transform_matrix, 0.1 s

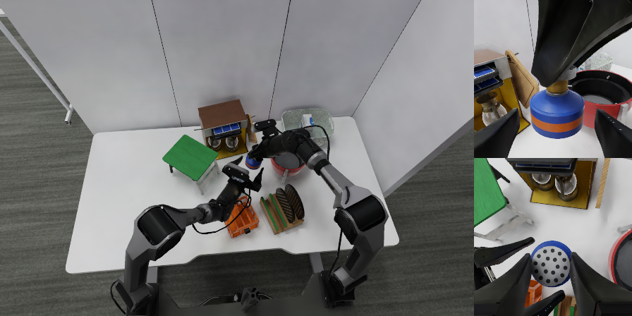R 407 -79 211, 37 40 -84, 43 -87 -23, 37. L 386 -58 161, 82 -54 -21, -56 -82 -7, 77. Camera -97 25 1035, 51 -4 -86, -6 -100 0
right matrix: 0.827 0.426 0.367 0.407 0.272 -0.874 0.403 -0.079 0.492 -0.233 -0.839 0.211; gripper: 0.037
left matrix: 0.137 -0.562 0.816 0.386 -0.171 -0.825 -0.540 -0.058 0.976 -0.065 -0.209 0.161; gripper: 0.077

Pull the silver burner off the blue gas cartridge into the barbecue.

right matrix: 0.827 0.426 0.367 0.408 0.272 -0.874 0.403 -0.079 0.492 -0.233 -0.839 0.211; gripper: 0.000
left matrix: 0.140 -0.564 0.814 0.394 -0.165 -0.824 -0.542 -0.065 0.976 -0.059 -0.209 0.162; gripper: 0.078
